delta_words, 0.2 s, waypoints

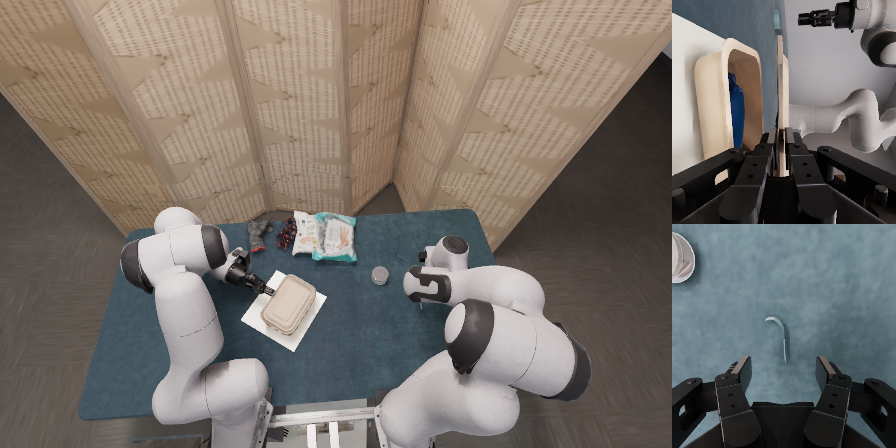R 325 1124 479, -2 100 -1, 100 2 1, 57. L -219 1127 484, 90 14 -42, 12 -99 -7, 7. Camera 1223, 1 82 57, 100 -1 0

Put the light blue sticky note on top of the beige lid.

R right 3 down 3 away 2 tipright 1 open 1 L away 2 tipaway 0 close 7
